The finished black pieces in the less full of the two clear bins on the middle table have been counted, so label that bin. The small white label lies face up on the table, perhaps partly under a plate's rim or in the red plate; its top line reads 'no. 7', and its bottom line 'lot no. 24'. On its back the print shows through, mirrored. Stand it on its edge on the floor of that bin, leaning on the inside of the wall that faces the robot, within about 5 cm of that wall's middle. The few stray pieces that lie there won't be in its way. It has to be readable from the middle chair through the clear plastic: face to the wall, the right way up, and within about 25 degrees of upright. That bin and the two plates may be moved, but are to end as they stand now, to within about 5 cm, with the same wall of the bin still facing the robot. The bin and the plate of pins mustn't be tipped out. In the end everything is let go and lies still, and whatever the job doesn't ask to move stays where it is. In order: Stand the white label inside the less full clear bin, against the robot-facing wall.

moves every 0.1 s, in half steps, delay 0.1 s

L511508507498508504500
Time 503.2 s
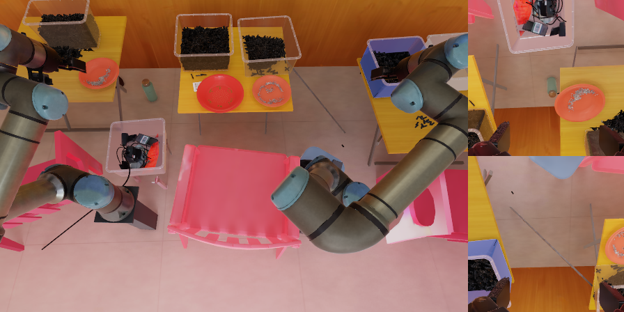C567 R631681398502588548400500503088 L363681403501588548400499503087

L520514515496516508500
L546536534492538519500
L566550549490554529500
L586566564487572534500
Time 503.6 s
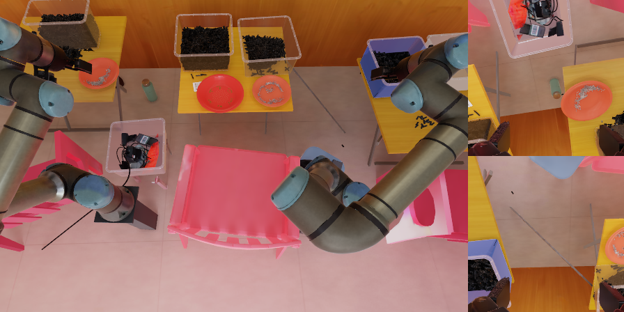C567 R631681398502588548400500503088 L369685407501589545402492518087

L591568567487576534500
L595572569485580533500
L597570568485580533500
L595570569486582530500
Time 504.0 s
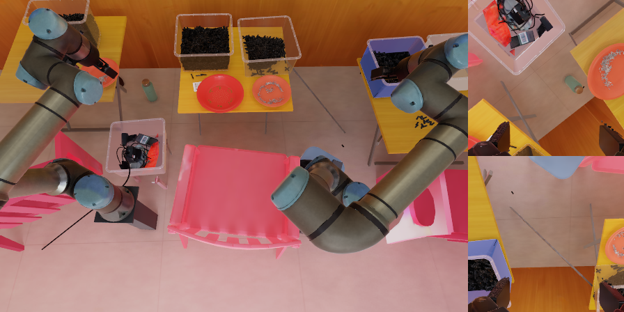C567 R631681398502588548400500503088 L385698419501593536426476562087

L595570569487582529500
L597570571486584524500
L597570571485584525500
L597570571485584523500
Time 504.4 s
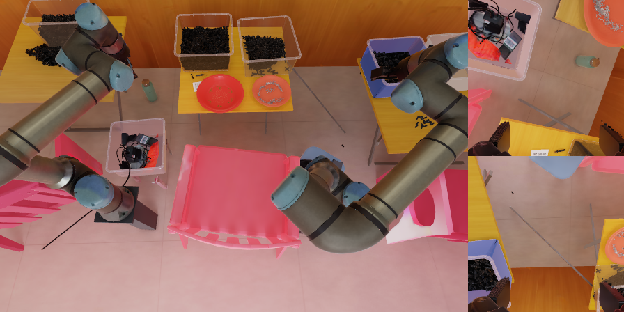C567 R631681398502588548400500503088 L403711432501596527473474593087

L597570568485584520500
L597572568486584517500
L594572568484584515500
L594576568486584514500
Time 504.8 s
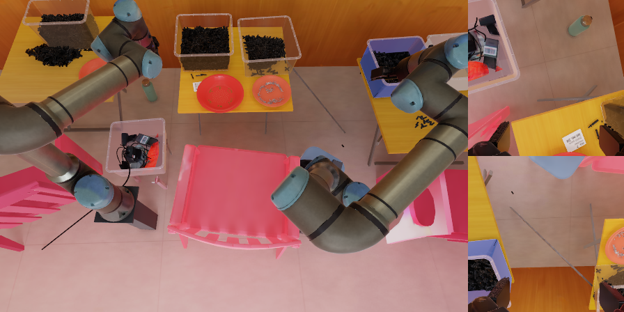C567 R631681398502588548400500503088 L420724444500598518528483595087

L593578566486584511500
L592584565486582509500
L588588563485580507500
L582596559485574504500
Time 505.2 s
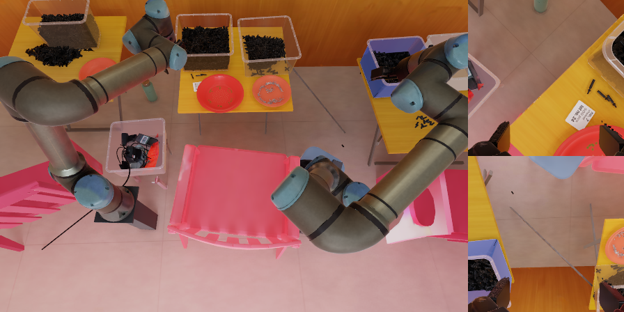C567 R631681398502588548400500503088 L437738457500600508573494568087

L578602555487570503500
L559600540491552502500
L541594528494536502500
L519568513497516500500
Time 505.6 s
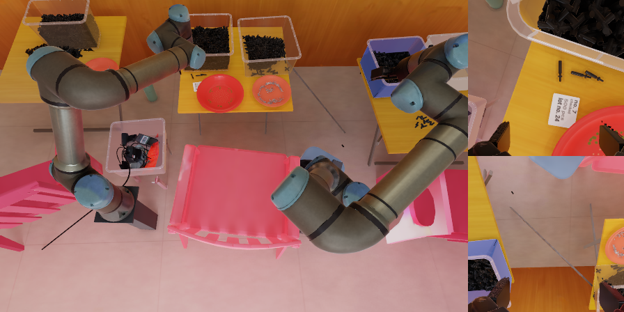C567 R631681398502588548400500503088 L450756466500600501594500534087

L509548505499508498500
L502522499
L500512500
hold
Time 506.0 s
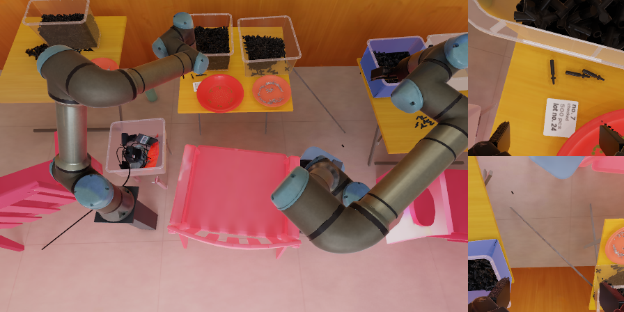C567 R631681398502588548400500503088 L451764467500600500596499529087

hold
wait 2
L498508504498502501471
L499514508500504500471
L497524515500510500473
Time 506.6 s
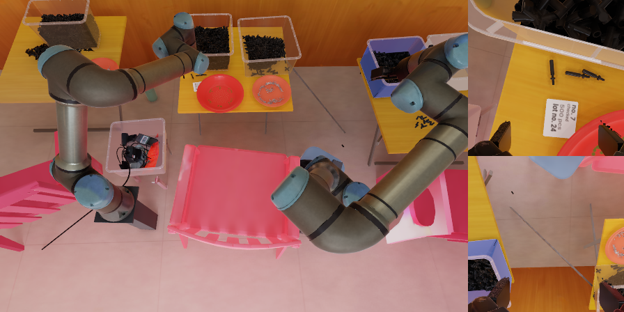C567 R631681398502588548400500503088 L452765467500600500596500528078

L498528520500512500489
L497534518500512500500
L498534517500510500500
L498538510500506500500
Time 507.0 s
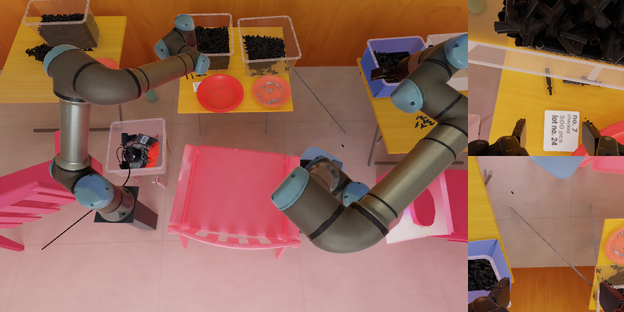C567 R631681398502588548400500503088 L451770470500600500598500521059

L498540504
L498540501
L500542500
L509532495
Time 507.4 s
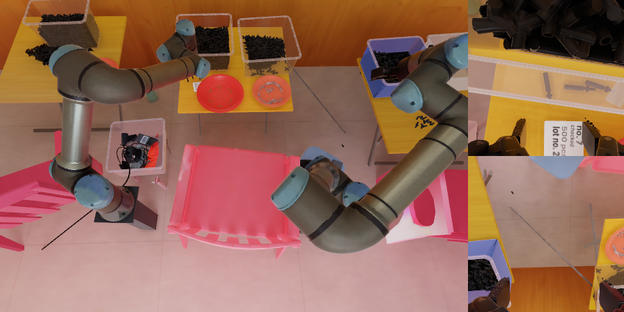C567 R631681398502588548400500503088 L451777471500600500598500519059

L518522488
L526510481
L530506480
L524502485
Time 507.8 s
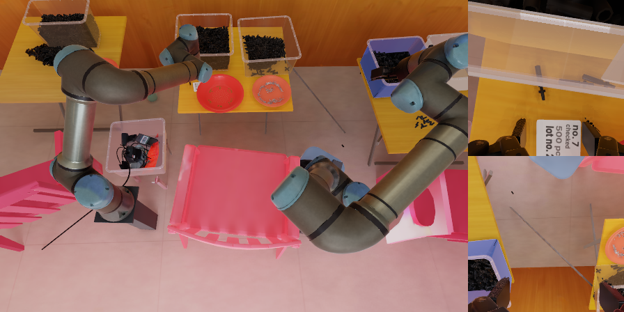C567 R631681398502588548400500503088 L454781469500600500598500519059

L520500489
L508500494
L505500496
hold
